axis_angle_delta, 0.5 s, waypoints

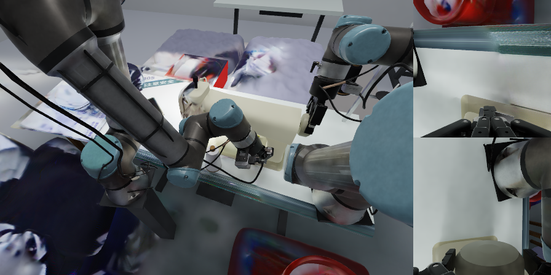R 192 -262 162, -33 12 -93, -90 25 36, 87. L 116 -122 58, 12 -46 -88, 24 88 -42, 0. Camera -269 11 664, 62 10 -78, 10 -99 -5

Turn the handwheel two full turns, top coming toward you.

right position: -0.3 0.1 0.3; rotation: 0.27 0.96 0.00 40.0; gripper: 8.8
left position: 0.2 -0.1 0.2; rotation: -0.48 -0.59 0.64 0.4; gripper: 0.0
